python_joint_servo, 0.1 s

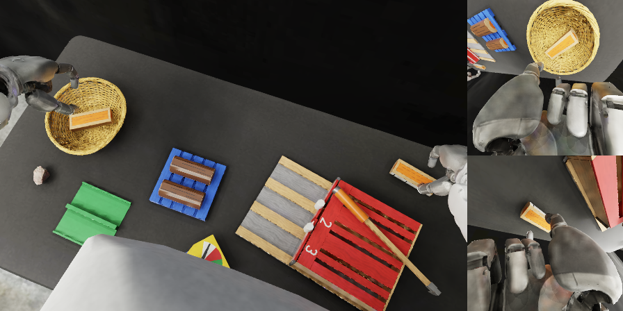R joints 94 -35 -41 52 -72 0 -6, 580 -321 52, -3 1 -100, -97 24 3, 47, tips -49 -68 197, -46 -126 196, -21 -78 98, -2 -81 93, 17 -87 81. L joints 39 -74 42 85 -91 12 -11, 462 441 137, 7 -23 -97, 86 51 -6, 46, tips -49 72 198, -47 127 196, -19 78 100, 0 81 94, 19 84 83. Camera 197 -11 842, 34 12 -93, 34 -94 0
right.servo_j([1.635, -0.617, -0.709, 0.902, -1.261, -0.002, -0.096])
right.gripper.move(0.047)
right.move_thumb(-0.049, -0.068, 0.197)
right.move_index(-0.046, -0.126, 0.196)
right.move_middle(-0.021, -0.078, 0.098)
right.move_ring(-0.002, -0.081, 0.093)
right.move_little(0.017, -0.087, 0.081)
left.servo_j([0.676, -1.286, 0.729, 1.477, -1.590, 0.215, -0.200])
left.gripper.move(0.046)
left.move_thumb(-0.049, 0.072, 0.198)
left.move_index(-0.047, 0.127, 0.196)
left.move_middle(-0.019, 0.078, 0.100)
left.move_ring(0.000, 0.081, 0.094)
left.move_little(0.019, 0.084, 0.083)

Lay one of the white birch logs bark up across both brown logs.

right.servo_j([1.611, -0.601, -0.708, 0.867, -1.257, -0.011, -0.080])
right.gripper.move(0.050)
left.gripper.move(0.048)
left.move_thumb(-0.049, 0.073, 0.197)
left.move_index(-0.047, 0.126, 0.196)
